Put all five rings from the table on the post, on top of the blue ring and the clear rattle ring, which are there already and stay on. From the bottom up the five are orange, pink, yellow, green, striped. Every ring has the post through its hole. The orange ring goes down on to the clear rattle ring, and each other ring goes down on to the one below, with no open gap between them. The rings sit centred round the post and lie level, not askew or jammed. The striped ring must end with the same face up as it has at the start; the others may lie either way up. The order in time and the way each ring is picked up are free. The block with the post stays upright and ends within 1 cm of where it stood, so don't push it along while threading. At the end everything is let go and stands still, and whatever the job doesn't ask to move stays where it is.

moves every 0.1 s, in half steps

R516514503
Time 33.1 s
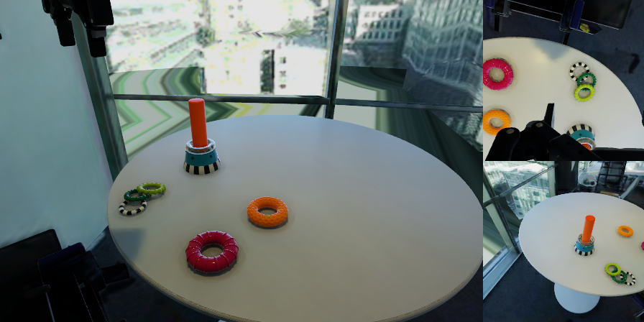C528 R435514374490599505423489563088e364440280

R532530506
R569562512496500501500
R598588517493500503500
R629612519487500506500
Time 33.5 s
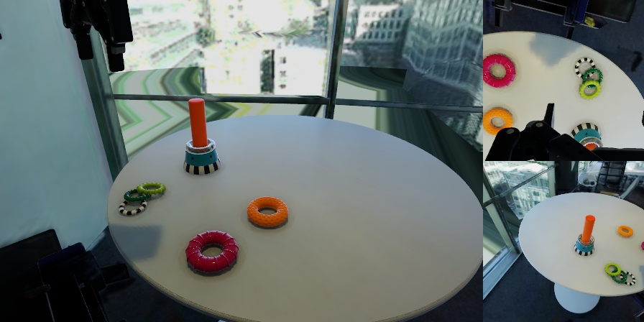C528 R442521376489599505424489564088e369437285

R644626521480500509500
R654630523476500510500
R661628530474500512500
R664626535471500513500
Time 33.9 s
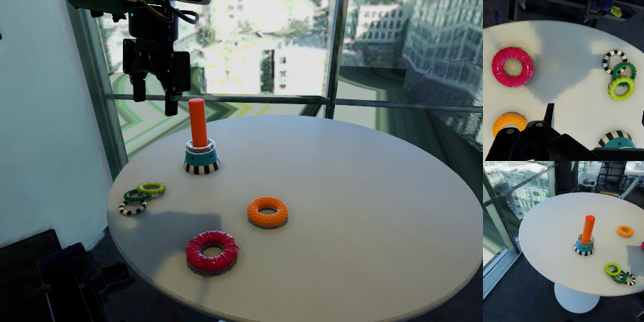C528 R460540377484599495425492566088e388432304

R666626535471500513500
R666628537471500513500
R668628538471498513500
R666628535471498513500
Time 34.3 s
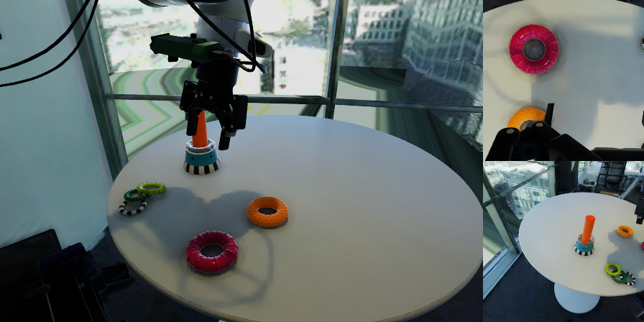C528 R481559382478596483427496568088e412439326

R665628533473498514500
R657620530475498514500
R649612528478498512500
R632592523482496509500
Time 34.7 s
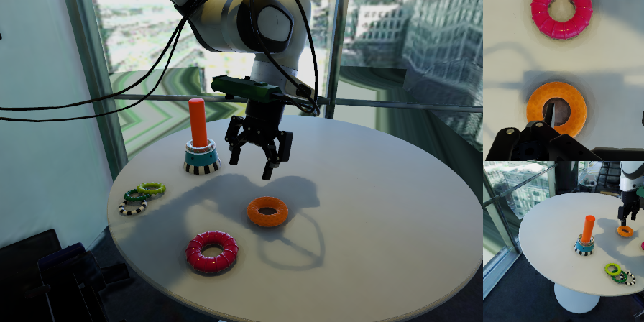C528 R500578385473593473427499569088e433455342

R616576522486496508500
R588552518491496505500
R571532512495498503500
R548510506
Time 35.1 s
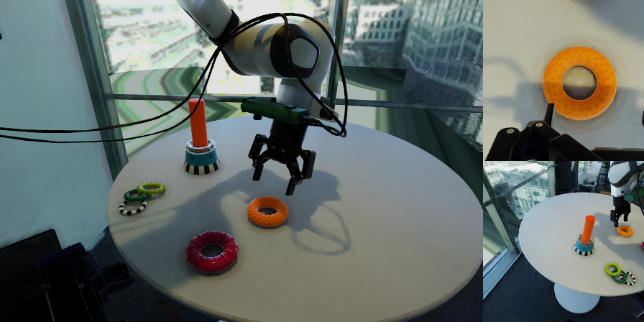C528 R511589388472591470427500569088e443469349

R532496502
R520488500
R514486498
R511488496
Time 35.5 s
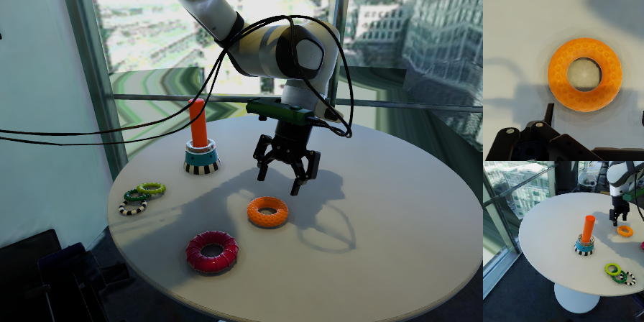C528 R513589389471591470427500569088e444472349

R509490495
R509494495
R509496495
R505500497
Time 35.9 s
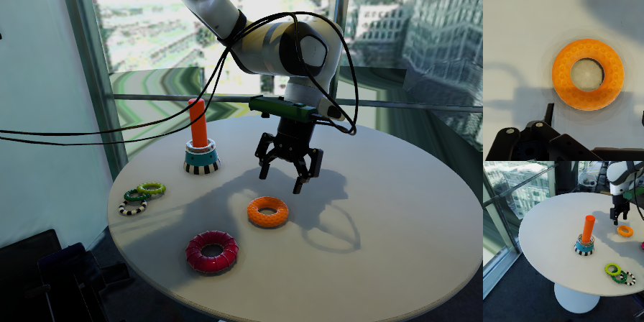C528 R514588388471591469427500568088e445472349

hold
hold
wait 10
R499518496
R499538494
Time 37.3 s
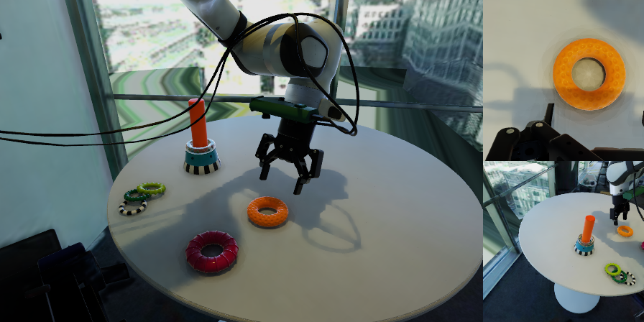C528 R515588388471590469427500568088e445473349

R494552487
R489562480
R488552478
R488538478
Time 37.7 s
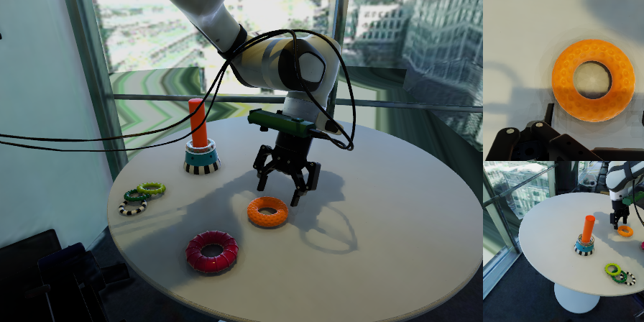C528 R513595386470590468427499568088e446475350

R489524482
R492516486
R492512488
R494510489
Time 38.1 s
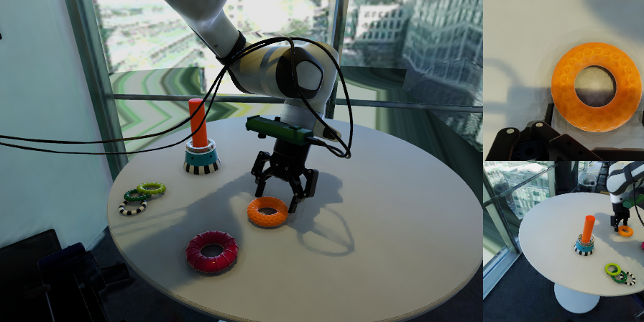C528 R512598384470590468427499568088e446475350

R494506489
R495502491
R497500491
R497500493
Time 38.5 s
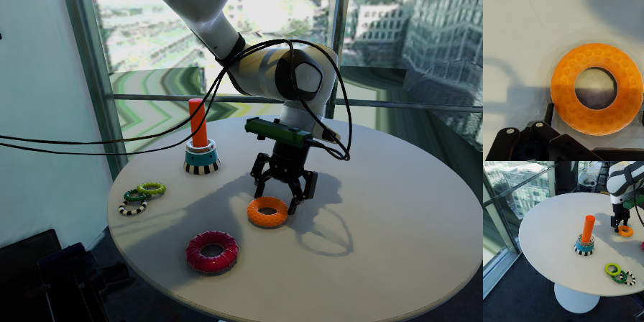C528 R511598384470590468427500568088e446474350

R497498493
R497498493
R497498493
R497498495
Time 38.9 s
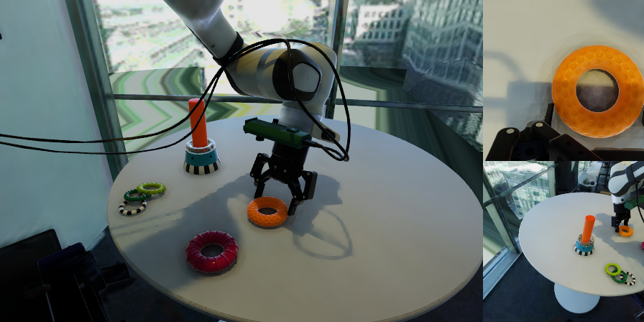C528 R511598383471591469427500568088e445473349

hold
hold
hold
R504502503
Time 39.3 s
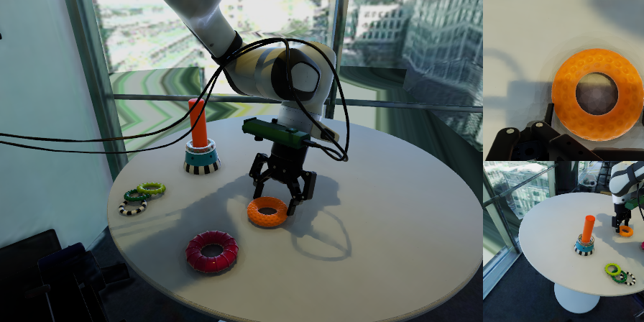C528 R511598383471591469427500568088e445472349

R504502503
R504502503
R504502503
R504502503
R504502503
R504502503
R504502503
R504502503
R504502503
R504502503
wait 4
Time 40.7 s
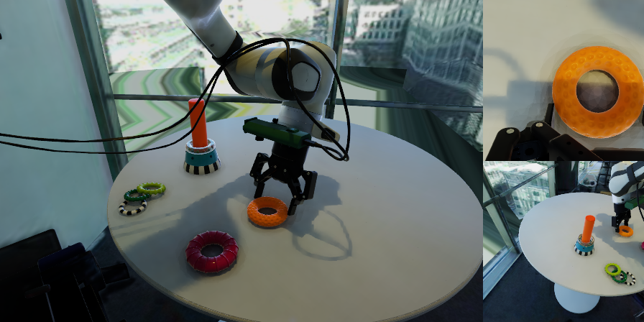C528 R511598383471591469427500568088e445472349

hold
hold
hold
hold
R498498498
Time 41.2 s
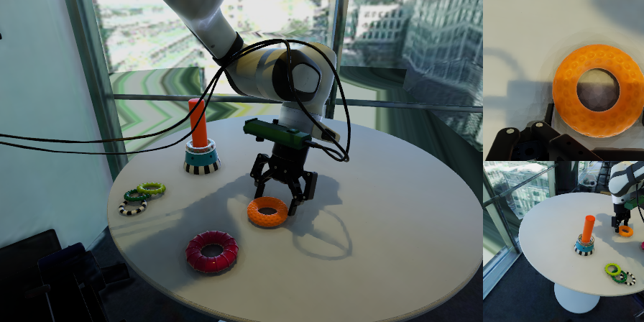C528 R511598383471591469427500568088e445473349

R496498497498498500460
R496498497498498502460
R496498497498500502460
R496498497498500500460
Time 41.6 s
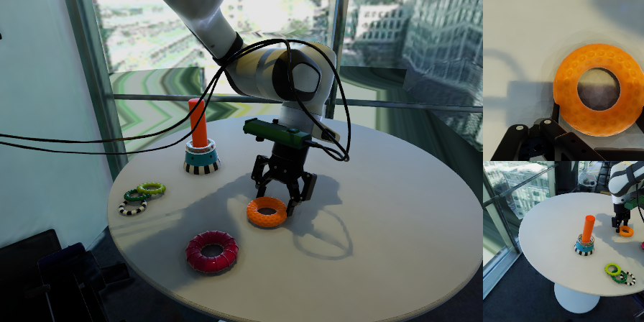C528 R511598383471591469426500568077e445473349

R498498500500500500460
R498498500500500500460
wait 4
R496478501
R493458505
R481420525
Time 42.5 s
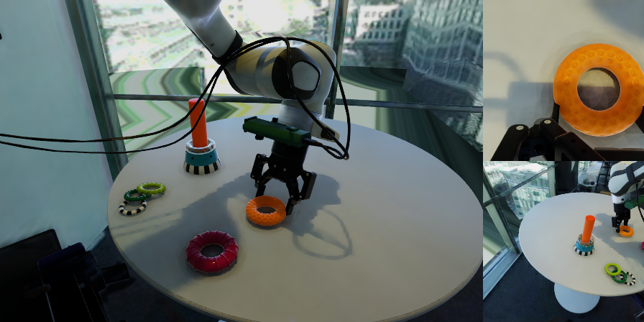C528 R511596384471590468426500567077e444472349

R468386543
R451364569
R436354586500504498490
R424358598500506498490
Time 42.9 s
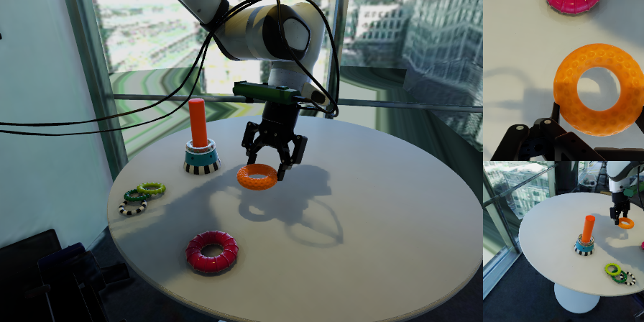C528 R505578393472590467425501566077e438465349

R418366605502508500490
R416376609502510500490
R415382611504510503490
R414390617504510503490
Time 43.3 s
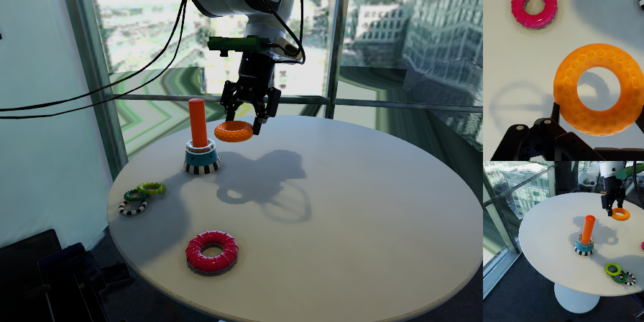C528 R493559408473590466426502567077e431460351

R414396621506510503490
R411406626506510503490
R410412630504510503490
R417440625504510503490
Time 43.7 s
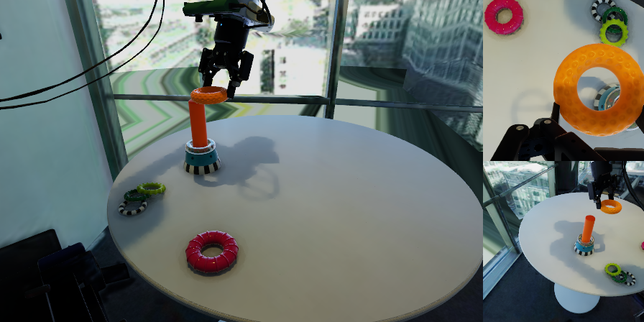C528 R480543425473590467427503568077e427460355

R426468623503510505490
R446516600503508505490
R464552579503508507490
R480562553503508507490
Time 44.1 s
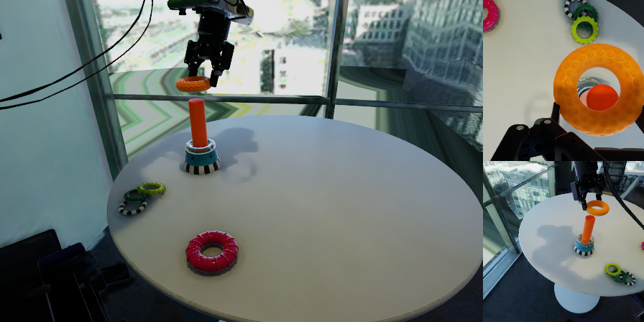C528 R470543437473590467427503568077e425465361

R491556537503508507490
R499534528505508505490
R499516528508508503490
R499504528510508502490
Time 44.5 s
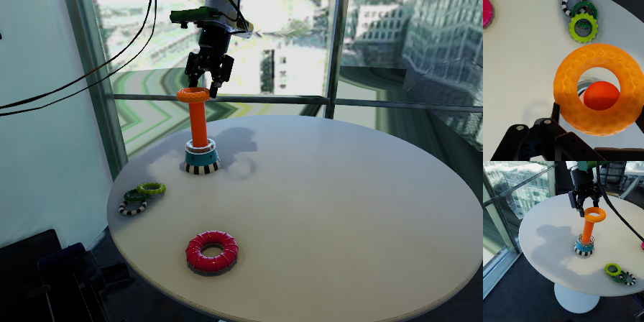C528 R470549438472589465427504568077e426469364

R499500526510508502490
R497500526510508502490
R498502524510508502490
R499502518508506503490
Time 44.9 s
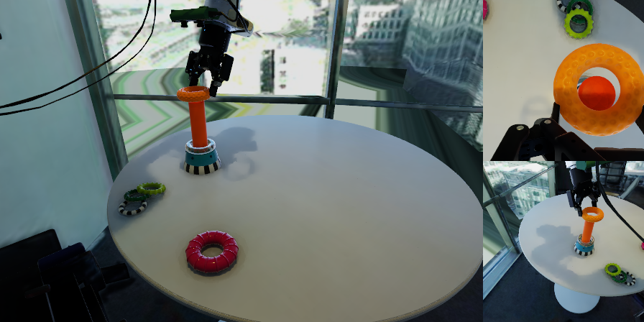C528 R470549440471590468428502570077e426469363

R500502510506504503490
R501502506
hold
hold
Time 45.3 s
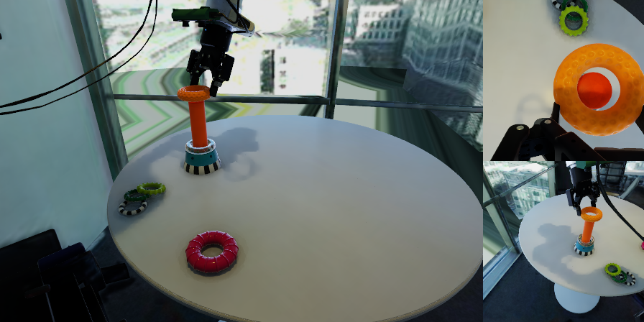C528 R470549441470590470429500571077e427469363

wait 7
R502500498
R502502498
R503510496
R503514496
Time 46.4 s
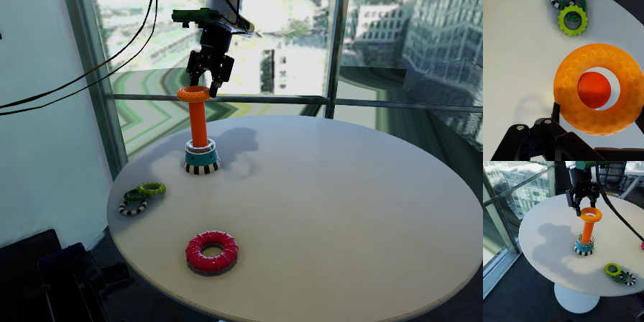C528 R470549442469590470429499571077e427470363

R503520496
R503522496
R501522494
R501522494
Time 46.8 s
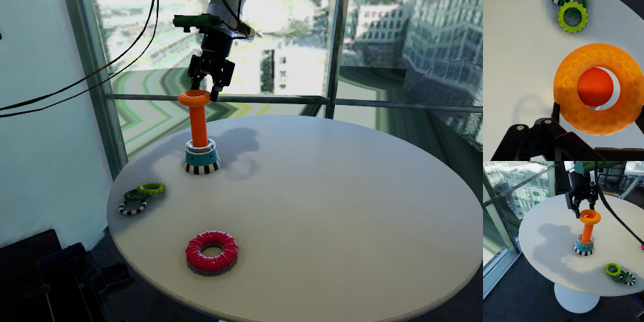C528 R470552442469590470430499571077e428471364

R499520492
R499520492
R499522492
R499522492
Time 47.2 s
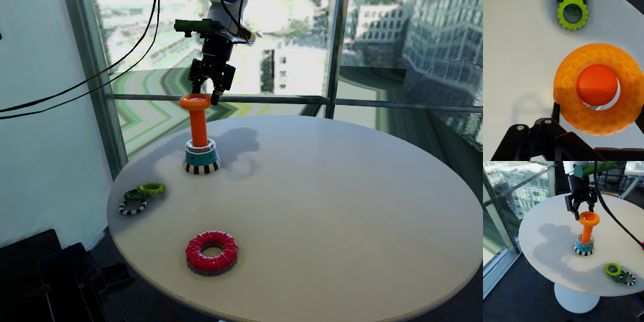C528 R470555443469590470430499571076e428472364

R499524492
R500524490
R498524489
R498522489
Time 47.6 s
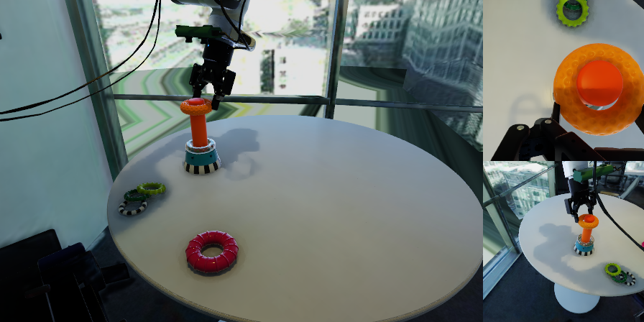C528 R471558443469590470430499571076e428473365

R498522489
R498522489
R498522489
R498522489
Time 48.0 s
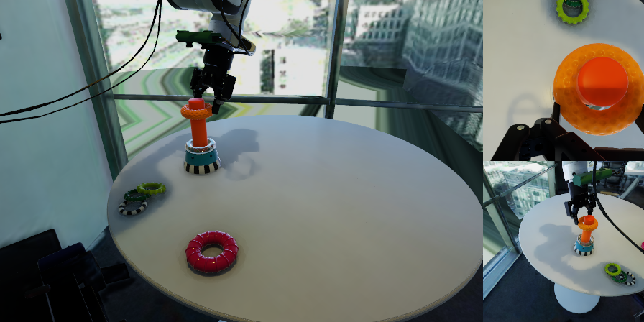C528 R471561443469590470430499571076e429473365

R498522489
R498522489
R498522489
R498524487
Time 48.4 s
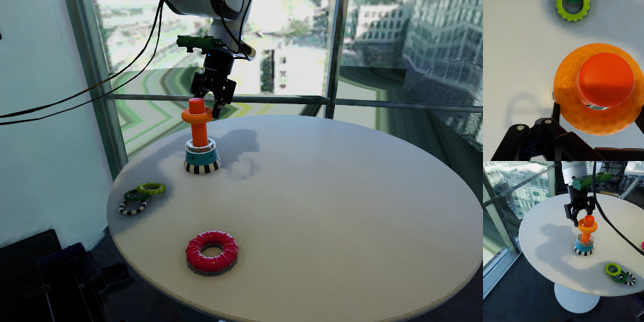C528 R471564443469590470430500571076e429474365

R498522487
R498522487
R498522487
R498522487
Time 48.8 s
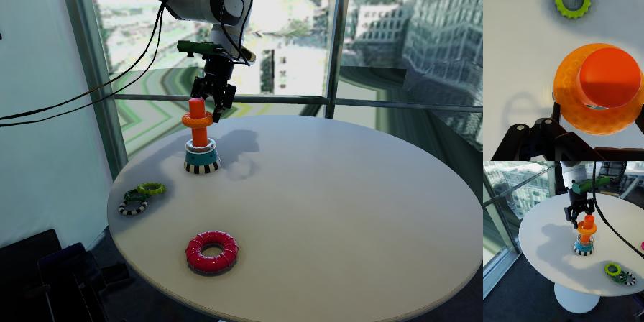C528 R471567443469590470430500572076e429475366

R498522487
R498522487
R498522487
R498522487
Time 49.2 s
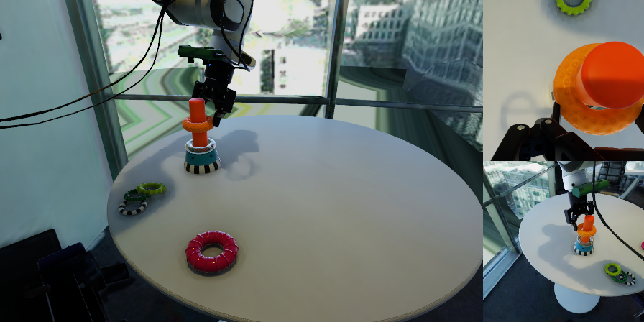C528 R471570443469590471430500572076e429476366

R498522487
R498522487
R498522487
R498522487
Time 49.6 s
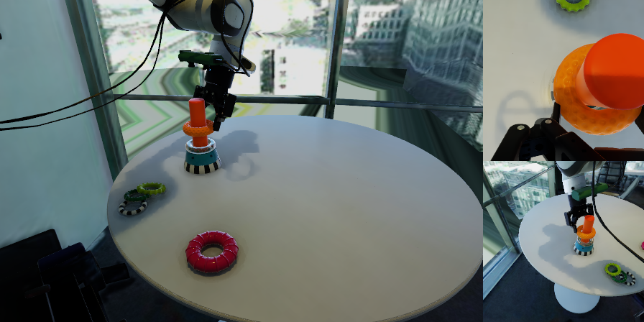C528 R471573443469590471430500572076e430477367

R498522487
R498524487
R498524487
R498522487
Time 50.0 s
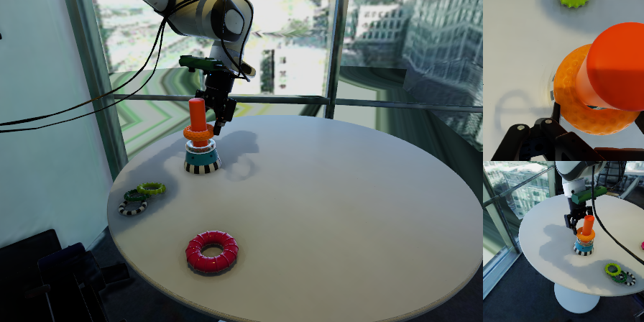C528 R471576443469590471431500572076e430478367

R498522487
R498520487
R497518485
R497516485
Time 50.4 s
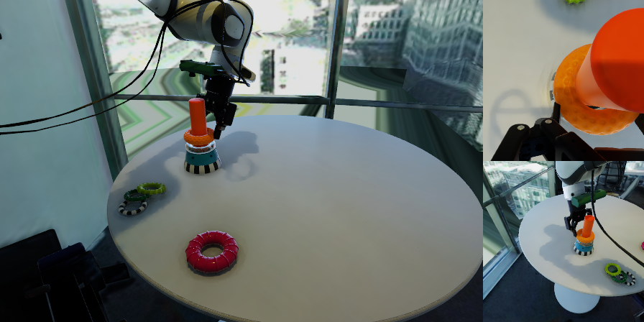C528 R471579443469590471431500572076e430479367

R497512485
R498508486
R498504487
R498504487498496500514
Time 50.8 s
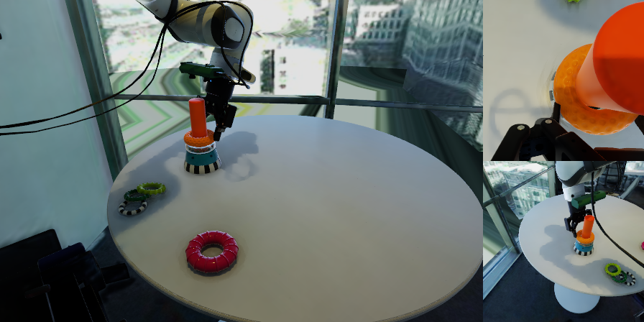C528 R471580443469590471431500572076e430479367

R498502487498496500512
R498502487498496500512
R498502487500496500505
R498500487
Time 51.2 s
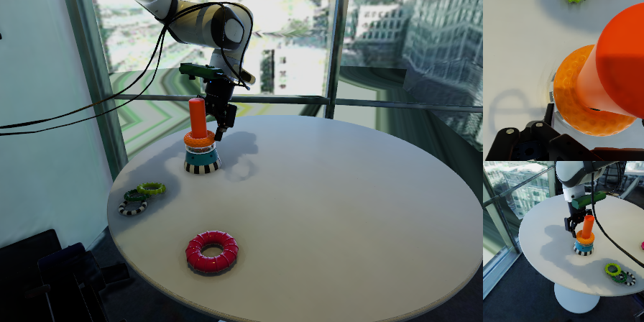C528 R470580442469590470430499572088e430479367

R500498490
R499494492
R501490494
R501492496
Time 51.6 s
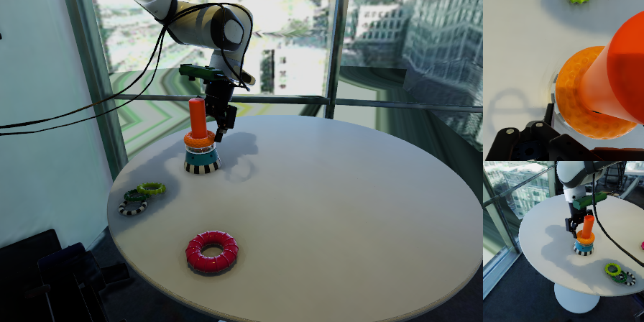C528 R470580441469590470430499571088e430478367

R500494498
hold
hold
R500504500
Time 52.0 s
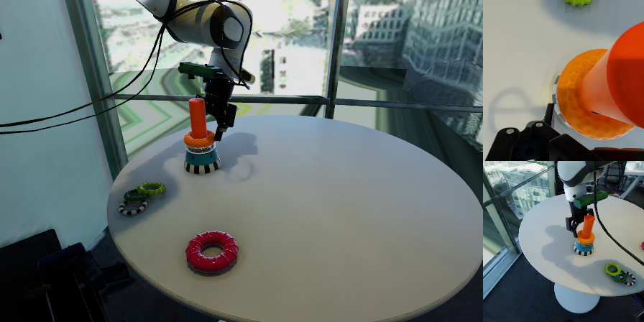C528 R470579441469590470430499571088e430477367

hold
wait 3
R516492513
R532484524
R563470523
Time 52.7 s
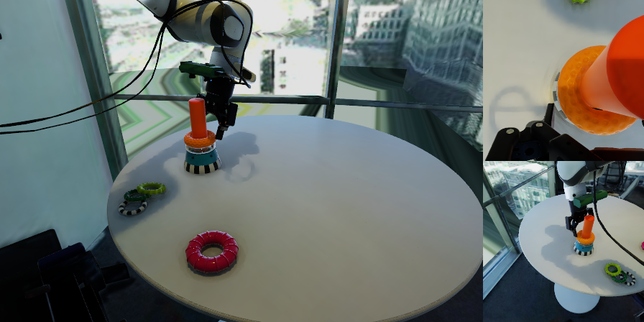C528 R472578442470591471430500571088e430478367

R589462516
R606466474498500500500
R615474435500502500500
R601484388502502500500
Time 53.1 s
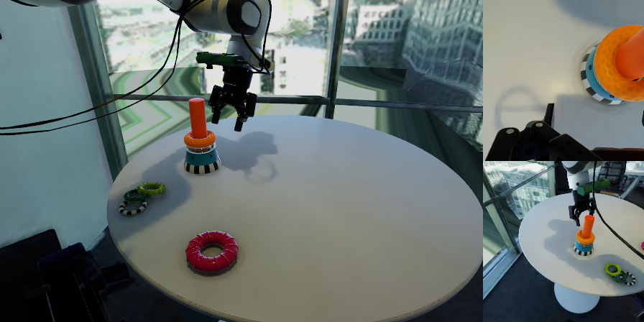C528 R487573438473592471429501571088e434480365

R582484358502502500500
R553482337504502501500
R527478324504502499500
R498476317504502499500
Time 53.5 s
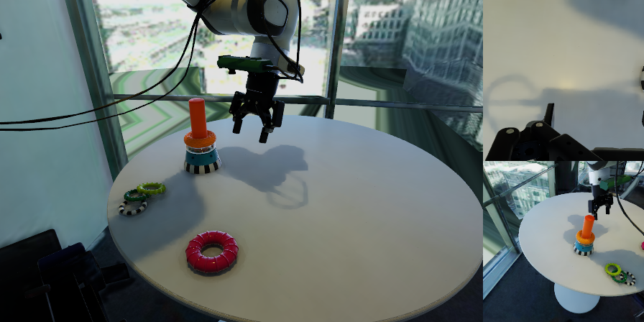C528 R500572416473593473431501572088e436469356

R480478314507502497500
R464486313507502497500
R456494313507502495500
R449512318507500495500
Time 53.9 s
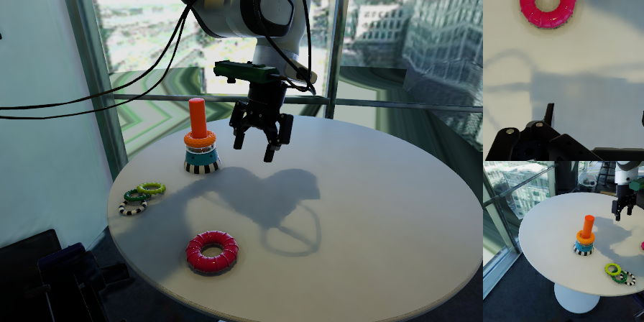C528 R499571389475594476432501573088e430453342

R446526324507500495500
R447550351505500497500
R453570376505500497500
R466578419
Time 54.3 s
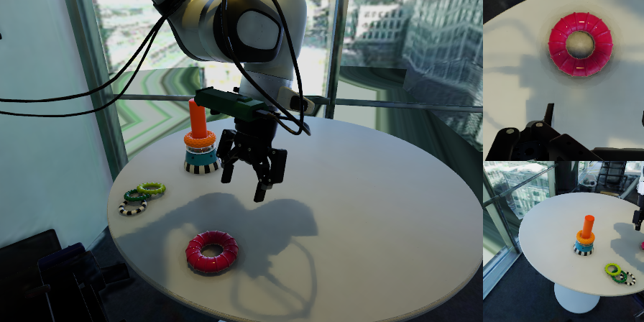C528 R493579366476594478433500574088e425445333

R476580451
R489562480
R501548494
R510530502
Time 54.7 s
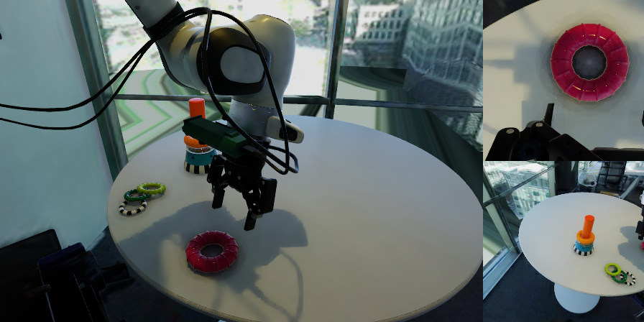C528 R489588361477595478433500574088e426446333

R513518504
R513510506
R513508506
R513506506
